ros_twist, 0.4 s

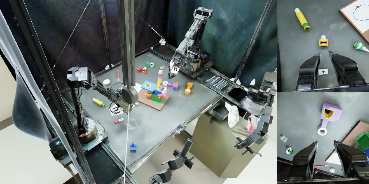R -9 -212 100, 18 5 -98, -61 79 -7, 39. L 17 226 56, 68 -15 -71, -21 -98 1, 21. Camera -682 661 1017, 54 -46 -71, -66 -75 0

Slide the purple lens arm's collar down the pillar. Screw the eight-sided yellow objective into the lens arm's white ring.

right_twist: {linear: {x: 0.018, y: -0.013, z: -0.018}, angular: {x: -0.01, y: 0.27, z: -0.50}}
right_gripper: {position: 0.038}
left_twist: {linear: {x: 0.002, y: 0.000, z: -0.001}, angular: {x: 0.01, y: -0.01, z: 0.00}}
left_gripper: {position: 0.021}
